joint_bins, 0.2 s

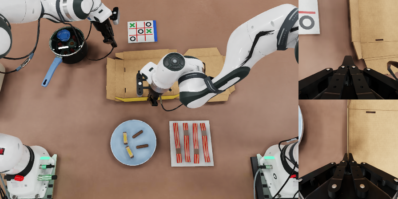R joints 15 41 43 -119 -51 156 0, 288 26 32, 2 24 -97, 100 6 4, 4. L joints -6 41 -21 -98 -10 128 72, 560 201 64, -25 -29 -92, -97 1 26, 0. Camera -108 16 1032, 36 1 -93, 0 -100 -1

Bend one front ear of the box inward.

128 128 128 128 128 128 128 0 129 129 127 129 129 127 128 0
